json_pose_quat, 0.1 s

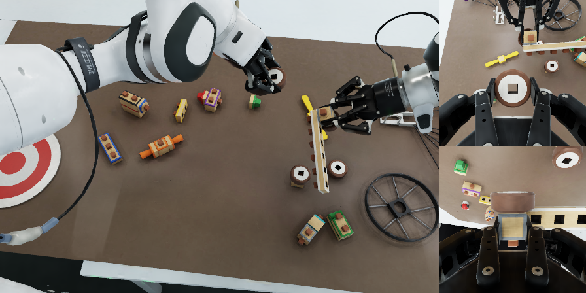R 473 -185 195, 1 80 -61, -99 -10 -14, 32. L 498 -56 279, 15 -58 -80, -99 -3 -16, 52. Camera -7 8 859, 49 6 -87, 10 -99 -1
{"right": {"position": [0.473, -0.185, 0.195], "rotation": [0.342, -0.684, 0.578, 0.284], "gripper": 0.032}, "left": {"position": [0.498, -0.056, 0.279], "rotation": [0.160, 0.662, -0.679, 0.275], "gripper": 0.052}}

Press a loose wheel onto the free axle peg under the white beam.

{"right": {"position": [0.506, -0.146, 0.195], "rotation": [0.374, -0.693, 0.557, 0.266], "gripper": 0.000}, "left": {"position": [0.496, -0.016, 0.305], "rotation": [0.149, 0.636, -0.679, 0.335], "gripper": 0.011}}
